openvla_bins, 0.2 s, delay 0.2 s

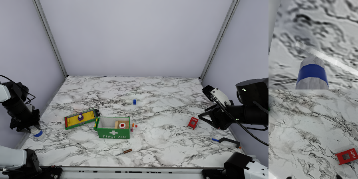R 279 97 519, -45 16 88, 80 -38 47, 44. L -477 191 626, -2 77 64, 88 -29 38, 36. Camera 643, 1 -76 -65

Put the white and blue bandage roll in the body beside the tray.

128 128 128 128 128 128 119 144 122 126 126 133 133 0
